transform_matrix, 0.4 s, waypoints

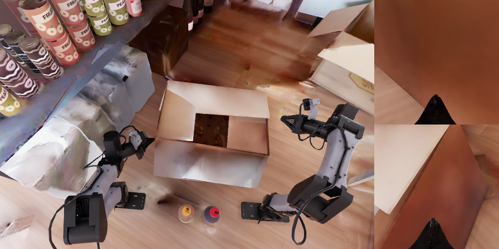R 318 -330 276, 57 63 -53, 36 -77 -53, 0. L 249 204 124, 59 -74 -31, -78 -62 0, 0. Camera -120 29 975, 48 3 -88, 8 -100 1
right matrix: 0.740 0.362 0.567 0.318 -0.109 -0.767 0.632 -0.330 0.664 -0.530 -0.528 0.276; gripper: 0.000
left matrix: 0.190 -0.782 0.594 0.249 -0.241 -0.624 -0.743 0.204 0.952 -0.002 -0.307 0.124; gripper: 0.000

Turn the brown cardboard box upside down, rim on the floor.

right matrix: 0.720 -0.023 0.693 0.267 -0.636 -0.420 0.647 -0.330 0.276 -0.907 -0.317 0.168
left matrix: 0.212 -0.807 0.551 0.240 -0.244 -0.590 -0.770 0.197 0.946 0.029 -0.322 0.113
